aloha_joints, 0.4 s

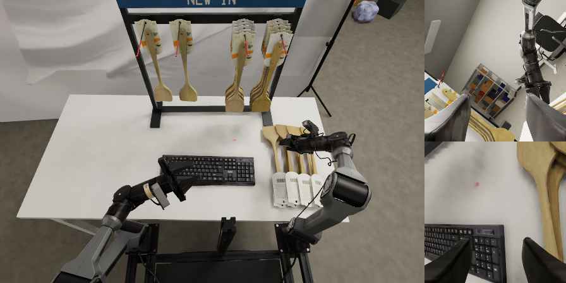R joints -34 95 -59 49 63 -37, 343 -293 164, 36 58 -73, -8 -76 -65, 44. L joints -14 45 -18 65 -67 -4, 139 80 355, 31 -92 21, -50 -35 -79, 50. Camera -146 24 1016, 51 0 -86, 0 -100 0
[-0.240, 0.792, -0.311, 1.130, -1.175, -0.072, 0.50, -0.598, 1.665, -1.029, 0.858, 1.101, -0.638, 0.44]

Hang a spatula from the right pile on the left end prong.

[-0.240, 0.792, -0.311, 1.130, -1.175, -0.072, 0.50, -0.731, 1.719, -1.067, 0.808, 1.041, -0.801, 0.44]
